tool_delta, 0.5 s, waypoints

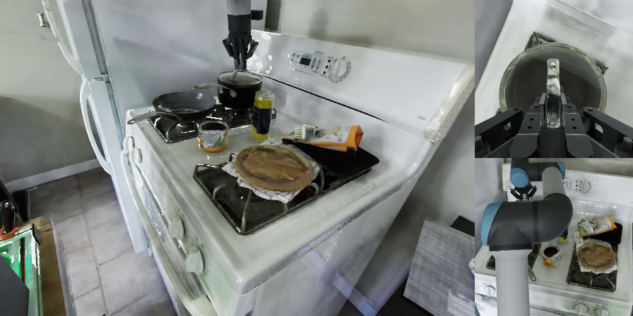R 20 167 874, 9 99 12, 85 -2 -52, 15. Camera 350, 3 54 84, 100 -5 0

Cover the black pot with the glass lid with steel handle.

R498499509500500500489
